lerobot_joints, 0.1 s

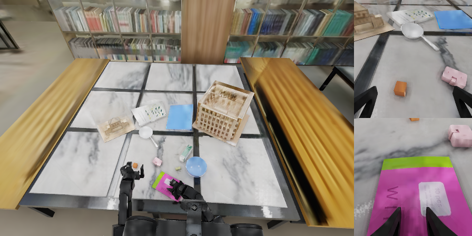R joints -6 -2 32 -95 -7 29 43, 347 125 21, 41 75 -52, 88 -48 1, 30. L joints -3 -20 17 111 26 -7 -44, 432 357 133, 93 -1 -36, 0 -100 2, 99. Camera -107 51 1182, 68 3 -73, 5 -100 0
{"right_j1.pos": -5.6, "right_j2.pos": -1.9, "right_j3.pos": 32.0, "right_j4.pos": -94.8, "right_j5.pos": -6.8, "right_j6.pos": 29.0, "right_j7.pos": 43.3, "right_grip.pos": 30, "left_j1.pos": -3.0, "left_j2.pos": -20.2, "left_j3.pos": 17.1, "left_j4.pos": 111.2, "left_j5.pos": 26.2, "left_j6.pos": -7.0, "left_j7.pos": -44.3, "left_grip.pos": 99}

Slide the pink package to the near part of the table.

{"right_j1.pos": -8.4, "right_j2.pos": -3.0, "right_j3.pos": 34.3, "right_j4.pos": -90.8, "right_j5.pos": -6.2, "right_j6.pos": 26.7, "right_j7.pos": 42.9, "right_grip.pos": 30, "left_j1.pos": -3.0, "left_j2.pos": -20.2, "left_j3.pos": 17.1, "left_j4.pos": 111.2, "left_j5.pos": 26.2, "left_j6.pos": -7.0, "left_j7.pos": -44.3, "left_grip.pos": 99}
